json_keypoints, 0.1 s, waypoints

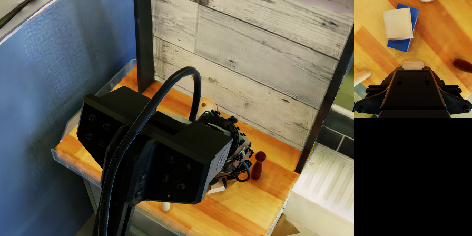R 328 45 36, 13 16 -98, 76 -65 -1, 29. Camera 3 -112 667, 50 35 -79, 58 -82 0
{"arm": {"points": [313.0, 24.9, 153.8, 309.5, 60.5, 36.7, 347.2, 28.5, 36.2]}}

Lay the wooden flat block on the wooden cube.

{"arm": {"points": [310.1, 37.2, 207.8, 318.7, 63.0, 90.5, 333.9, 50.1, 90.5]}}
